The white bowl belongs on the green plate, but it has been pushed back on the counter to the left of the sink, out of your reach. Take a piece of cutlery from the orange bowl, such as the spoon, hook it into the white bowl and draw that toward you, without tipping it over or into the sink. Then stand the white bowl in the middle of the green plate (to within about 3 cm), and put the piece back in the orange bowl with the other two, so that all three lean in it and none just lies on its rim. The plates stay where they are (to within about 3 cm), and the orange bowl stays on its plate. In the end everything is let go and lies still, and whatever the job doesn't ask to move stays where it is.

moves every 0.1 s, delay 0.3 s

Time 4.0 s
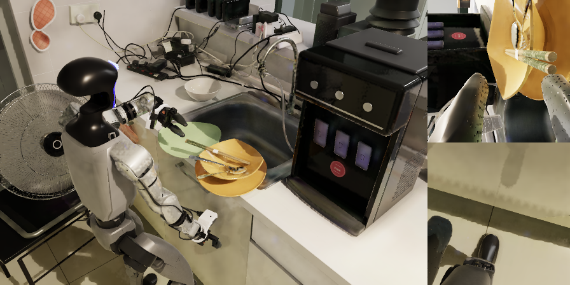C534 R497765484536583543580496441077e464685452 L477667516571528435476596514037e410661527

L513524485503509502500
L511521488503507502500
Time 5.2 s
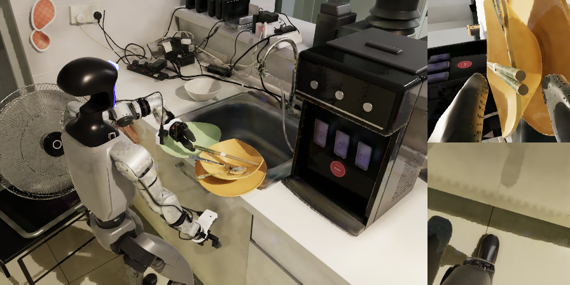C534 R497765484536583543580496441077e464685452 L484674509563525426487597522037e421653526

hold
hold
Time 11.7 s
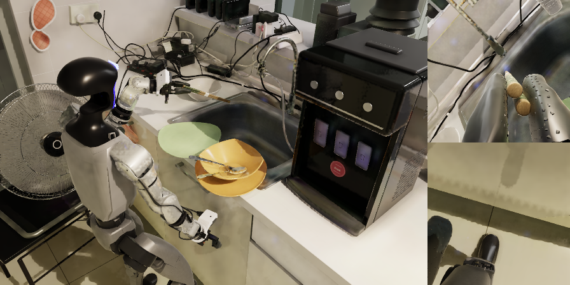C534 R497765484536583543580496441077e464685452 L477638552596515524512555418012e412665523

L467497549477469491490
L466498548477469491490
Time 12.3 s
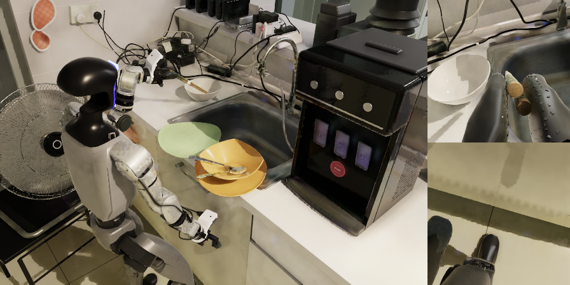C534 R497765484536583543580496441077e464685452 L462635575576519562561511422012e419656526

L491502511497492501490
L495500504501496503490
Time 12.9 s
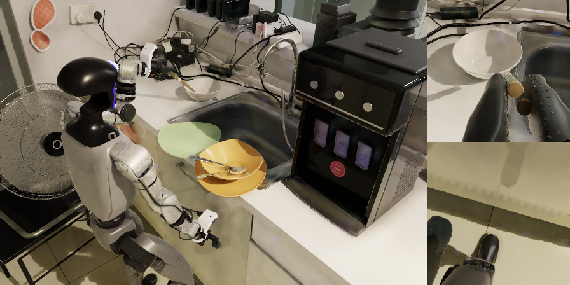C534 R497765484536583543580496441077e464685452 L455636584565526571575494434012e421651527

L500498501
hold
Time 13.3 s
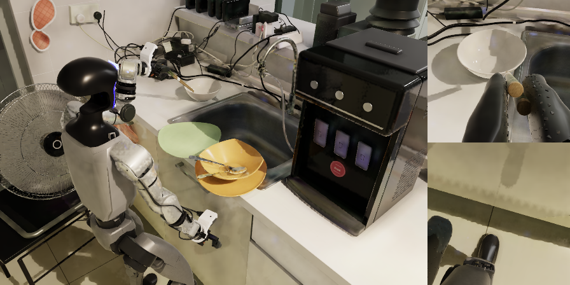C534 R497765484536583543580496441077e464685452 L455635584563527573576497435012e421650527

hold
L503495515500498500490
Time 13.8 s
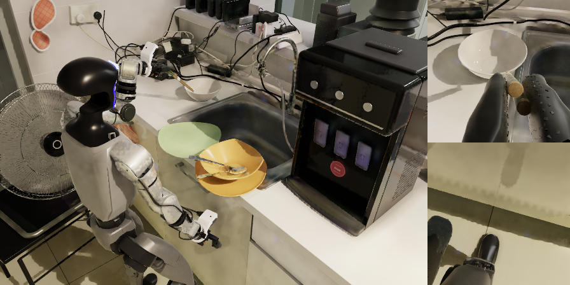C534 R497765484536583543580496441077e464685452 L455635585563527573576498436012e422649527

L518529537494498503490
L518543525493499502490
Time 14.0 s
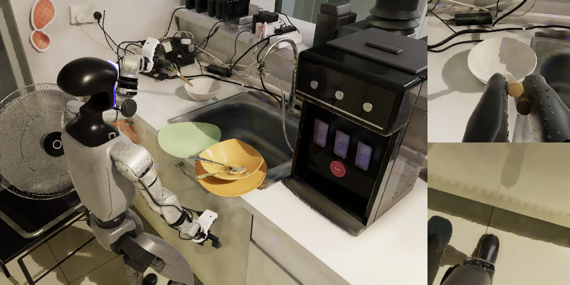C534 R497765484536583543580496441077e464685452 L456632593558527577580499440012e423643528

L516543515495500501490
L512534511496500501490
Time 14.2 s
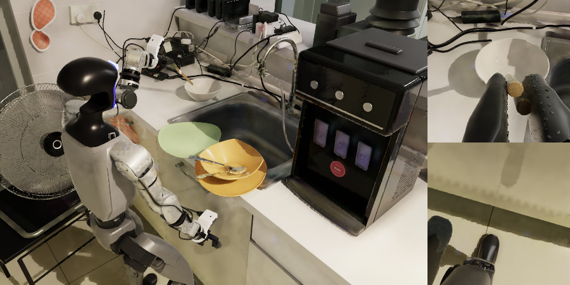C534 R497765484536583543580496441077e464685452 L458636601555532577582500442012e424639528

L501516505496502501490
L491501500495504502490
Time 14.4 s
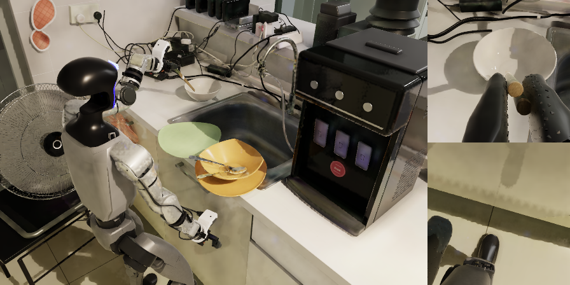C534 R497765484536583543580496441077e464685452 L461644603554536576582499442012e423638529

L481492495494507503490
L477492492492508505490
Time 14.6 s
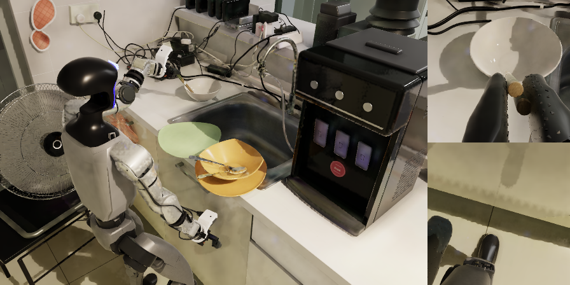C534 R497765484536583543580496441077e464685452 L462648604554538575582499442012e422637530

L470491492493509505490
L470494490493510506490
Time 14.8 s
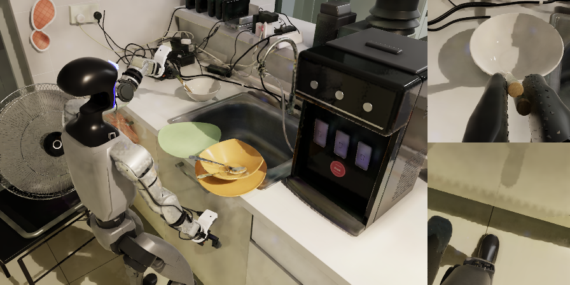C534 R497765484536583543580496441077e464685452 L459647604557541571579497439012e420635531

L470495487495510505490
L467495486497510504490
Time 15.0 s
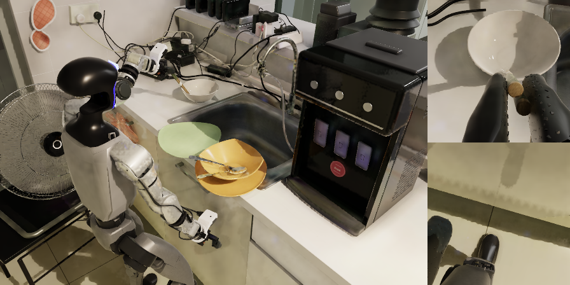C534 R497765484536583543580496441077e464685452 L454645603559546566576497435012e417634532

L467496484498509502490
L467495484499508501490
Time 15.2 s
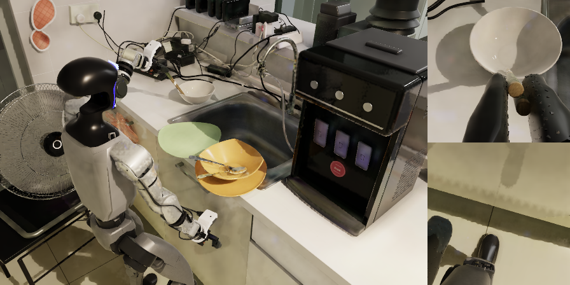C534 R497765484536583543580496441077e464685452 L448644602562550561571497430011e413634534

L470496481499509500490
L470496481500508500490
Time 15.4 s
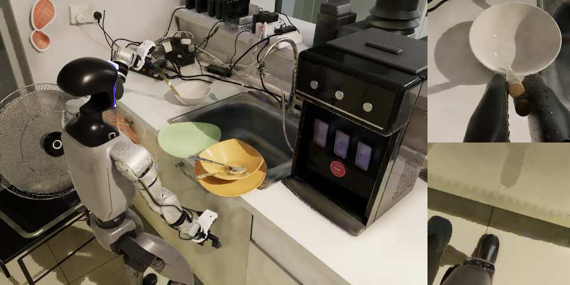C534 R497765484536583543580496441077e464685452 L442644599564552557567497426011e409636535

L469496481500507499491
L472496479501508499491
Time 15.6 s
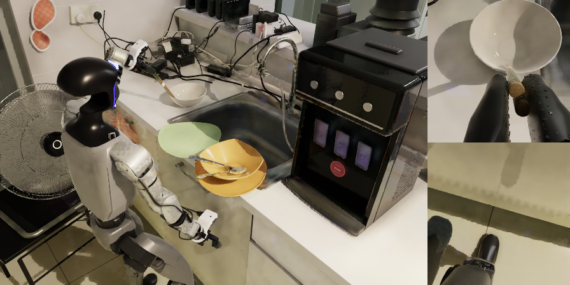C534 R497765484536583543580496441077e464685452 L436644597566553553564497423011e404639536

L471496479500508498491e459507497
L472496479500509498491e456503494
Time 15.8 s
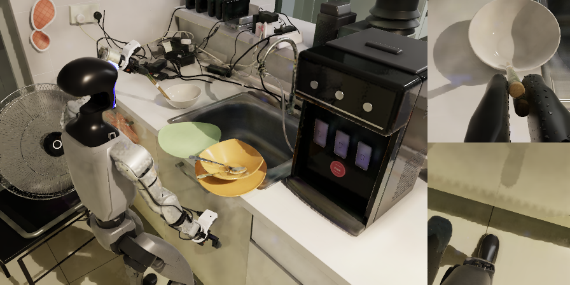C534 R497765484536583543580496441077e464685452 L430644594568553550561497421010e399641537

L477495481500508497491
L486498482499509497492
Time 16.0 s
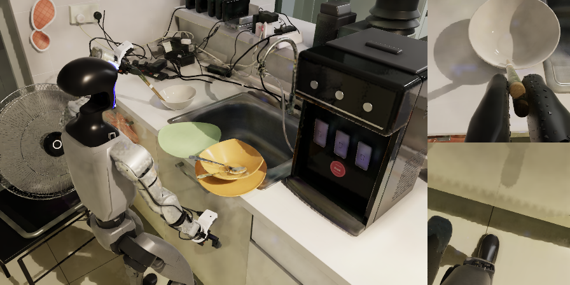C534 R497765484536583543580496441077e464685452 L425644592568554549559499419010e394642536

L492496489500505496492
L495495495500502496492
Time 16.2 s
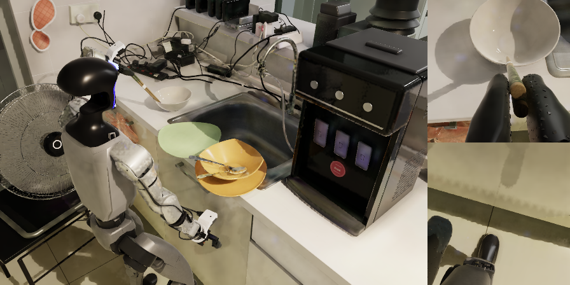C534 R497765484536583543580496441077e464685452 L418644588570555546555499417009e385643535

L500496498500501497492
L499498498
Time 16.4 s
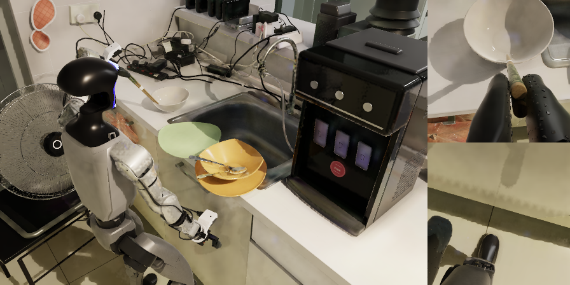C534 R497765484536583543580496441077e464685452 L416643586572554544553499415009e382643534

L498498499
L498498499
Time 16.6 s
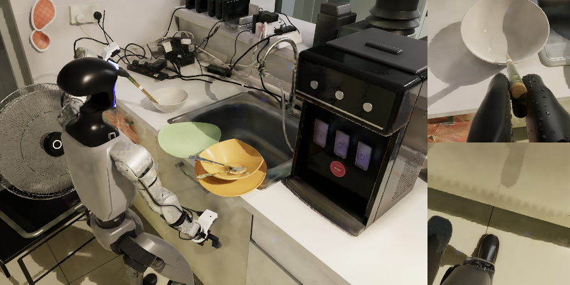C534 R497765484536583543580496441077e464685452 L416643585573554543552498414009e381643534

L498498499
hold
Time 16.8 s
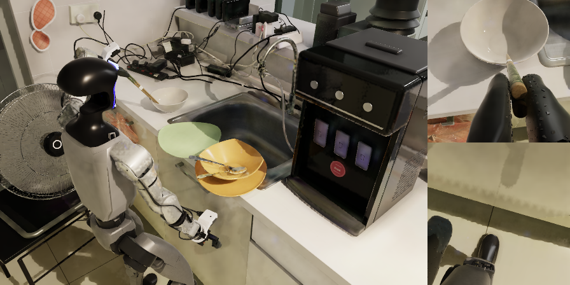C534 R497765484536583543580496441077e464685452 L416643585573554543552498414009e381643534

hold
hold
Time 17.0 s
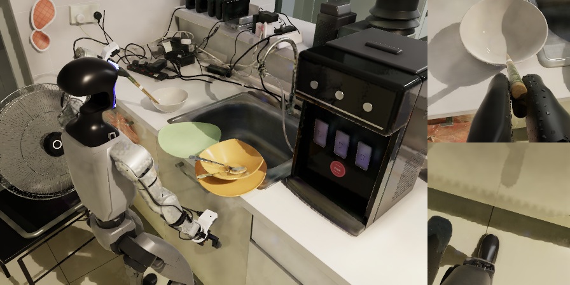C534 R497765484536583543580496441077e464685452 L416643585573553543552498414008e381643534

hold
hold
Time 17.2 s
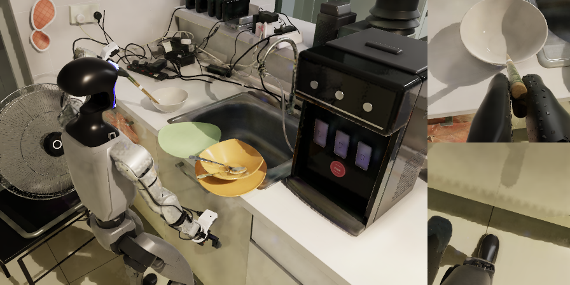C534 R497765484536583543580496441077e464685452 L416643585573553543552497415008e381643534

L506496503506501492493
L512492505512501485493
L525491497519505481493
L532488489525508481493
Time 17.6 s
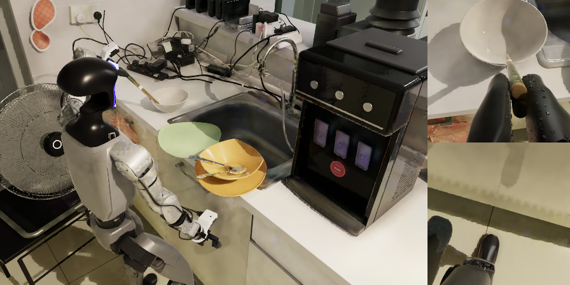C534 R497765484536583543580496441077e464685452 L416643585575551543551497414008e382645534

L545495470528515490493e512542485
L550498457531519499493e507536482
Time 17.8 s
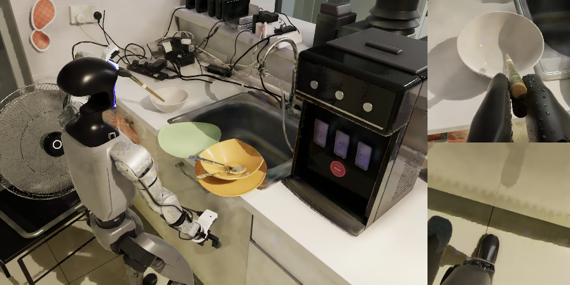C534 R497765484536583543580496441077e464685452 L420642586581538545550499413008e385651533

L557501445532523505493
L564504441531526506493
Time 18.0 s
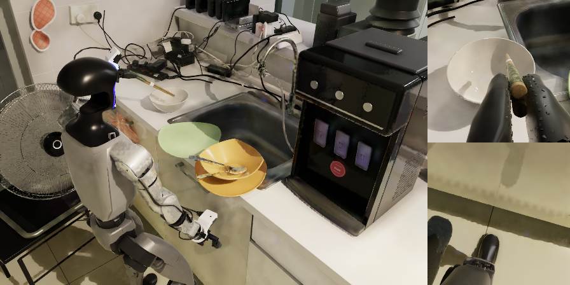C534 R497765484536583543580496441077e464685452 L427642582587523544544507410008e387659530

L559506440531525505493
L556508439531526505493
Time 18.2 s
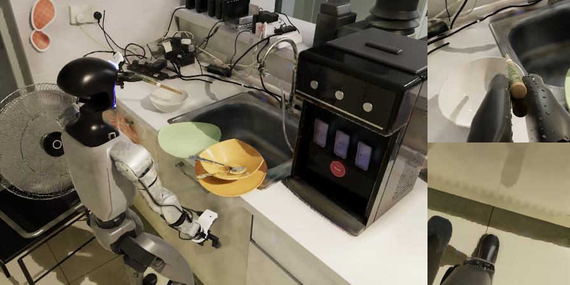C534 R497765484536583543580496441077e464685452 L436643573591519536532525408008e388665527

L547508439531526502493
L541507438531527500493
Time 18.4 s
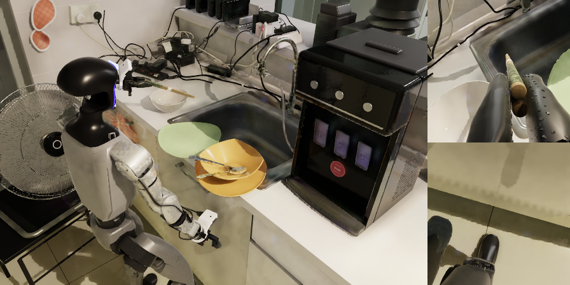C534 R497765484536583543580496441077e464685452 L446644564595516525517542411008e390669524

L536508439530527498493
L535507438530528498493
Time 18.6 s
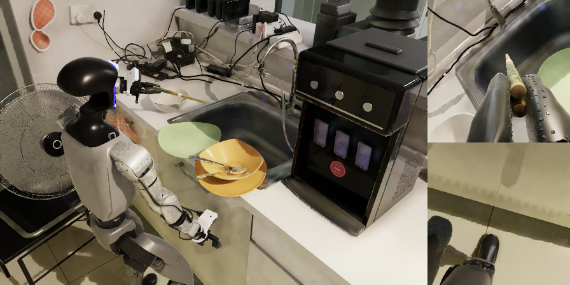C534 R497765484536583543580496441077e464685452 L453645556598515516506553415008e392671522

L535509438529528498493
L534511439528527498493
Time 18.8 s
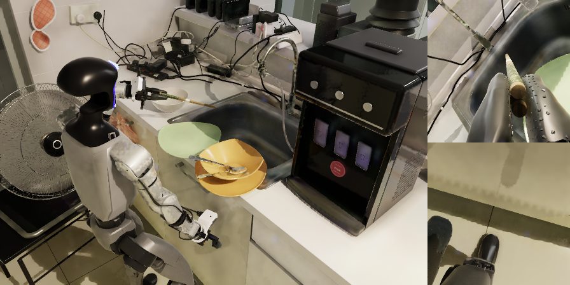C534 R497765484536583543580496441077e464685452 L461646543599513499490571430008e393674519

L531517441528528497493
L528522445528528496493
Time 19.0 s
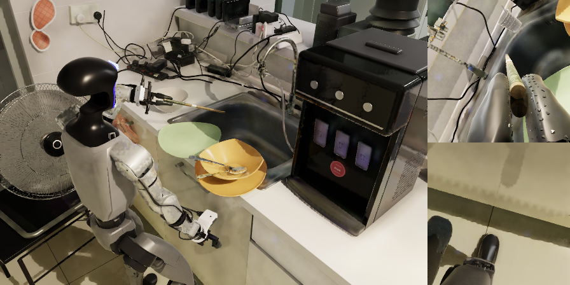C534 R497765484536583543580496441077e464685452 L465647535599513488483579442008e394674519

L520536455525528495493
L514545464523528494493
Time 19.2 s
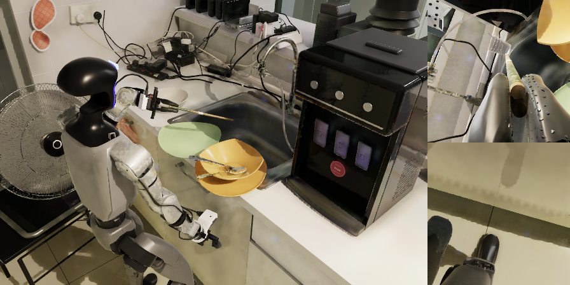C534 R497765484536583543580496441077e464685452 L472649522595515472475590464008e396674519

L508548476516521496493
L506543483510515497493
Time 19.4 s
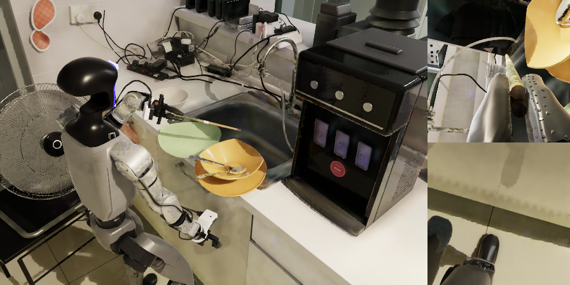C534 R497765484536583543580496441077e464685452 L476654514590518460473595484008e399673520

L504531489504508498493
L504522492502504499493
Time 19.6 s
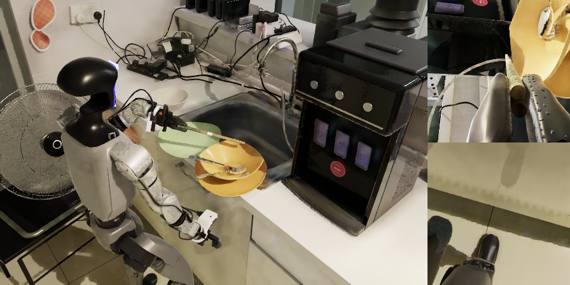C534 R497765484536583543580496441077e464685452 L478663511584522450474597499008e400673520

L503510494
L502504495
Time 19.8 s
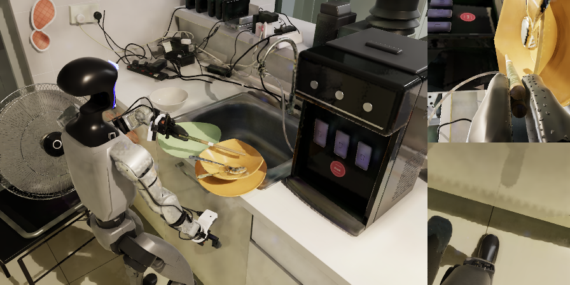C534 R497765484536583543580496441077e464685452 L479670509582523447475597504008e401673520

L502499496
L502499496
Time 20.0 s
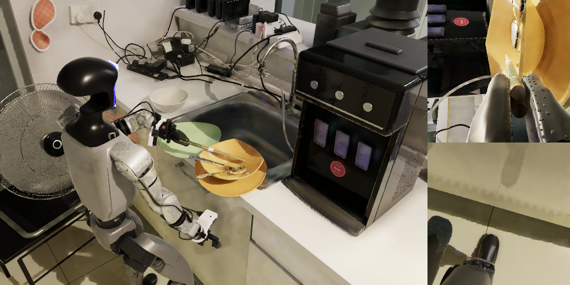C534 R497765484536583543580496441077e464685452 L479672509581524447475597505008e401673519

L502499496
L502499496
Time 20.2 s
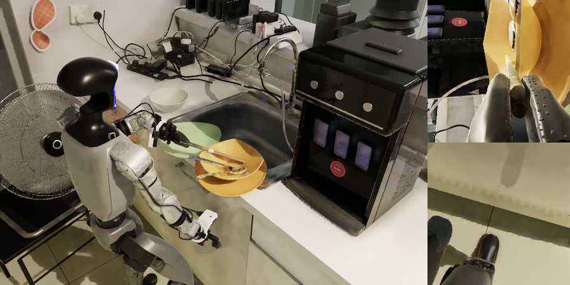C534 R497765484536583543580496441077e464685452 L479672509581524447475597505008e401673519

L501499497
L501498498
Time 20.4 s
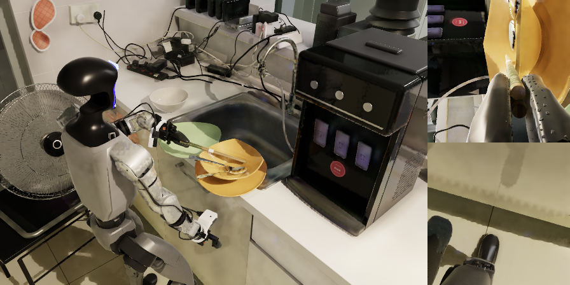C534 R497765484536583543580496441077e464685452 L479672509581524447475597505008e401673519

L500498499
hold
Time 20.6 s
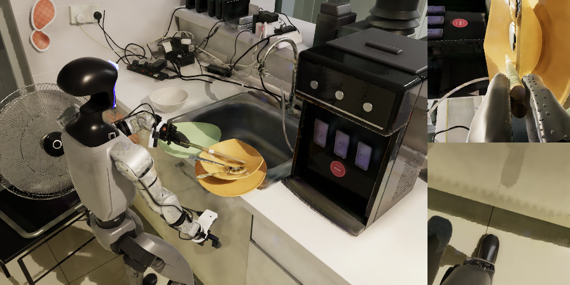C534 R497765484536583543580496441077e464685452 L479673508581523446476597505008e402674519

hold
hold
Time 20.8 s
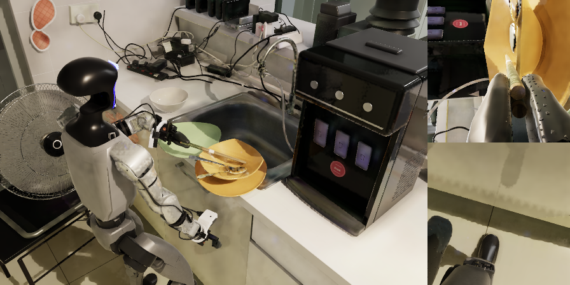C534 R497765484536583543580496441077e464685452 L479672508581523446475597505008e402674519

hold
hold
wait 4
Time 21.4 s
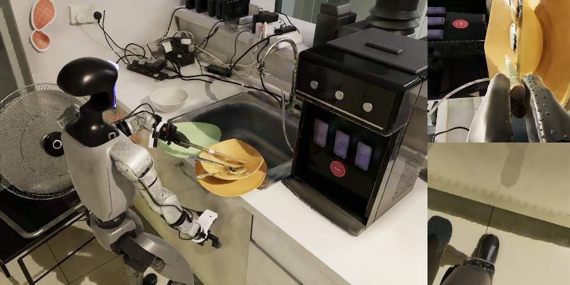C534 R497765484536583543580496441077e464685452 L479672508581523446476597504008e402674519

L504501499
L507502498
L506503499
L503505501
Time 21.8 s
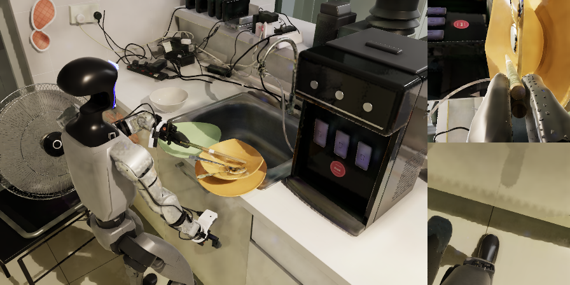C534 R497765484536583543580496441077e464685452 L479672508581523446476597505008e402673519

L501504501
L501503501
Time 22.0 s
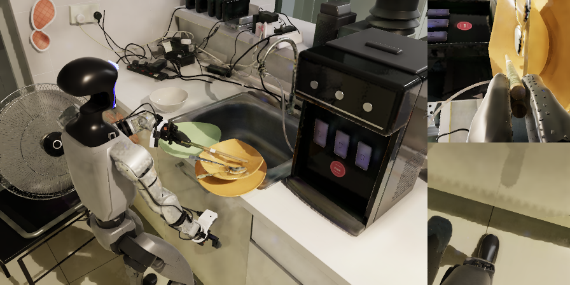C534 R497765484536583543580496441077e464685452 L481672507581522445477597504008e403673519

L501503501
L500503501
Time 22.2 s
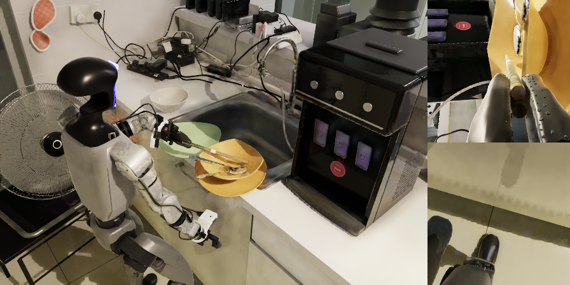C534 R497765484536583543580496441077e464685452 L481672507581522445477597504008e403673519

L500503501
hold
hold
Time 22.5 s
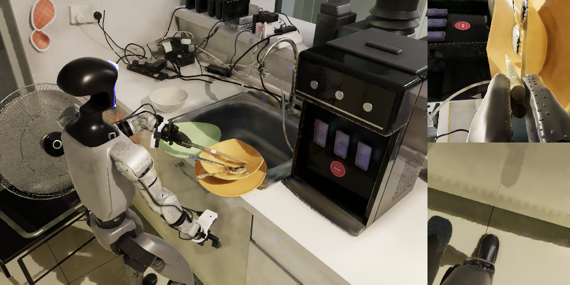C534 R497765484536583543580496441077e464685452 L481672507581522445476597505008e403673519

hold
hold
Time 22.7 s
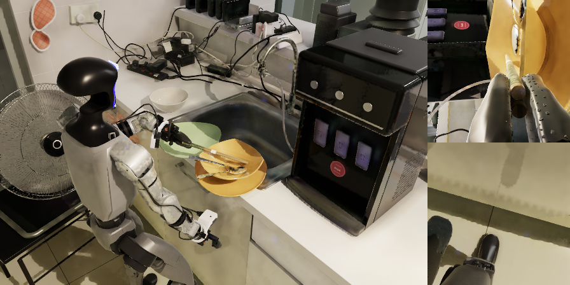C534 R497765484536583543580496441077e464685452 L481672507581523446476597505008e403673519

hold
L500500500500500500537
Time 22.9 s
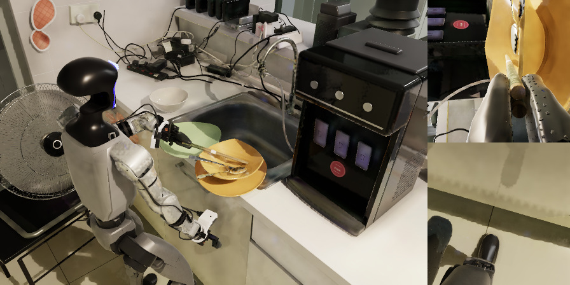C534 R497765484536583543580496441077e464685452 L481672507581523446476597505008e403673519

L500500500500500500537
L500500500500500500527
L500500500500500500507
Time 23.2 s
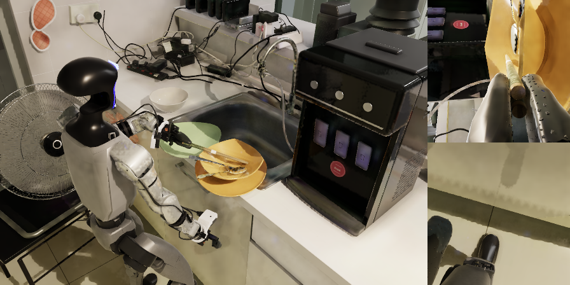C534 R497765484536583543580496441077e464685452 L481672507581523446476597505012e403673519

hold
hold
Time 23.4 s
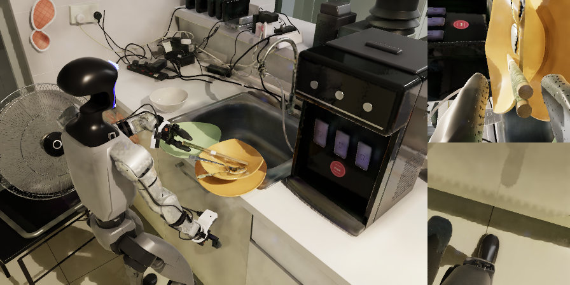C534 R497765484536583543580496441077e464685452 L481672507581523446476597505043e403673519

hold
L488497508
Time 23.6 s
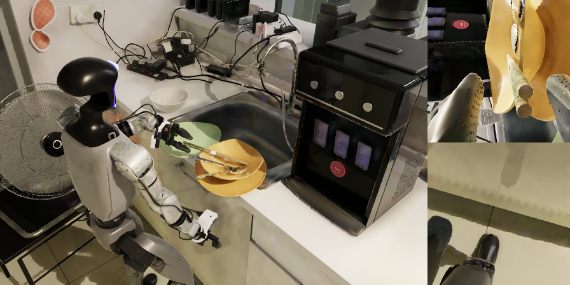C534 R497765484536583543580496441077e464685452 L481672507581523446476597505043e403673519

L476494516
L466487528496495501500
L464482535494490502500
L472479542490481505500
